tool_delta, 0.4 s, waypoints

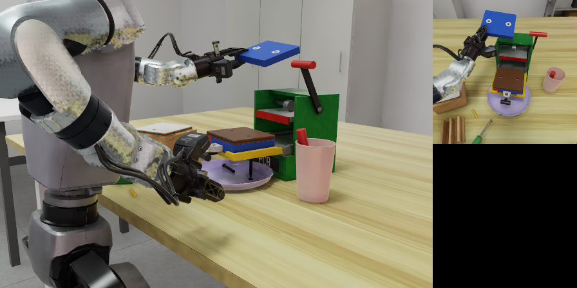R -12 223 632, 50 51 70, -81 0 58, 38. L 68 20 1052, 93 -25 28, -18 -95 -25, 16. Camera 291, 0 22 97, 100 0 0

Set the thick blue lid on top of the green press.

R500501500500500500501 L515470528517499490484
